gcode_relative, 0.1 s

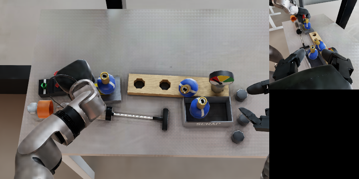R 269 -219 185, 39 82 -42, 90 -43 0, 38, tips -13 59 129, -14 105 127, -47 42 59. L 364 140 45, 7 -21 -97, 94 35 -1, 12, tips 4 75 122, 6 94 128, 45 42 56. Camera 8 -4 865, 39 4 -92, 2 -100 -3

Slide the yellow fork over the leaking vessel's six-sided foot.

T1 G91 G1 X0.0 Y0.0 Z0.0 A0.0 B0.0 C0.0 S42.2
T2 G91 G1 X0.0 Y0.0 Z0.0 A0.0 B0.0 C0.0 S8.8
